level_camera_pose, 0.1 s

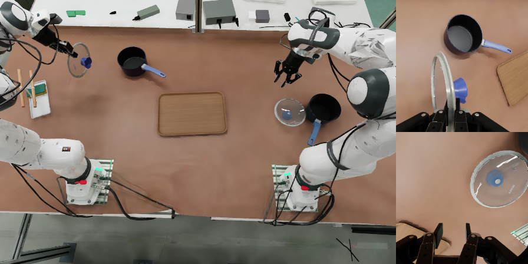R 420 952 658, -24 93 -30, 66 -7 -75, 41. L -581 853 741, 42 91 7, 86 -37 -34, 11. Camera 1153, 1 93 38, 100 -1 0
R605738415476593470566493425041 L355713435542591507586463466011

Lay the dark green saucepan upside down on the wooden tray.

R614739413484596475571493429040 L344712436535593508592468476000
